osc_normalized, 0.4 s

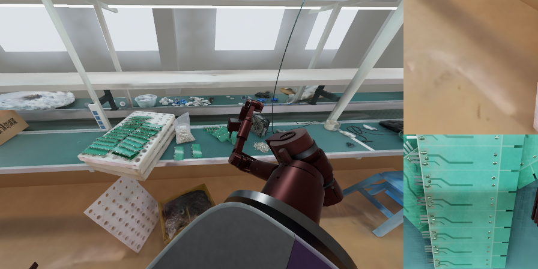R 401 -819 39, 17 -7 -98, -71 -70 -7, 77. L 627 393 -115, 78 -1 -63, 0 -100 2, 92. Base. Head -46 34. Camera 33 -43 646, 55 -59 -58, -73 -68 0

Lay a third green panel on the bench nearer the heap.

[0.002, 0.001, -0.022, 0.004, 0.003, 0.003, -0.69, 0.000, 0.000, 0.000, 0.000, 0.000, 0.000, -1.00, 0.000, 0.000, 0.000, 0.000, 0.000]
